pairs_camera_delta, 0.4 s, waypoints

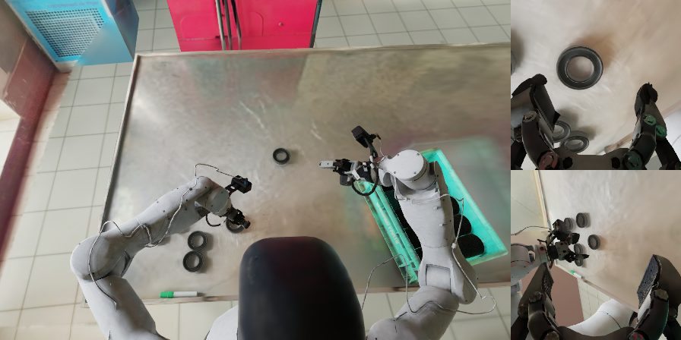R 233 2 914, -64 -2 77, 72 34 61, 102. L -67 173 1060, 29 42 86, 78 42 -47, 93. Camera 1096, -1 -47 -88

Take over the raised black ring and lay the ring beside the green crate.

R: position x=+0 y=+0 z=+0 rotation rx=+0.1 ry=+0.0 rz=+0.0 grip=-1 | L: position x=-10 y=+8 z=+19 rotation rx=-1.5 ry=-11.6 rz=+8.6 grip=+1
